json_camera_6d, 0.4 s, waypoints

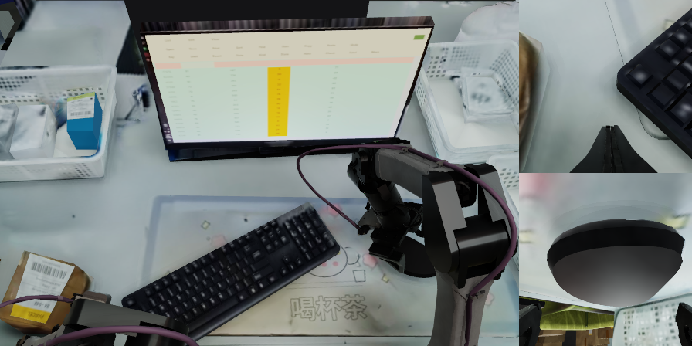R 309 158 903, 49 73 48, 60 -68 42, 89. L -292 284 825, 12 -17 98, 98 18 -9, 0. Camera 883, 0 -59 -81
{"right": {"position": [0.309, 0.158, 0.903], "rotation": [-0.637, -0.084, 0.766, 0.597, -0.682, 0.422], "gripper": 0.089}, "left": {"position": [-0.292, 0.284, 0.825], "rotation": [0.163, -0.969, -0.186, 0.979, 0.182, -0.091], "gripper": 0.000}}

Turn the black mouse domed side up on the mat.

{"right": {"position": [0.313, 0.170, 0.926], "rotation": [-0.622, -0.030, 0.783, 0.610, -0.646, 0.459], "gripper": 0.089}, "left": {"position": [-0.290, 0.280, 0.824], "rotation": [0.165, -0.964, -0.207, 0.977, 0.188, -0.096], "gripper": 0.000}}
